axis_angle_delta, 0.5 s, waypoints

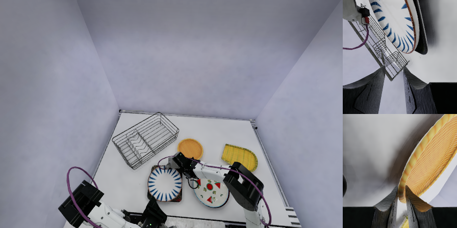R 350 -33 25, 64 0 -77, 77 3 64, 11. L 88 166 110, 78 -22 -59, -49 36 -79, 27. Camera -55 75 896, 68 4 -73, 7 -100 1

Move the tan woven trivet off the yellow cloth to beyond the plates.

right position: 0.1 0.0 0.2; rotation: -0.08 -0.89 -0.45 0.5; gripper: 0.0
left position: 0.0 0.0 0.0; rotation: -0.76 -0.44 -0.47 0.2; gripper: 2.8
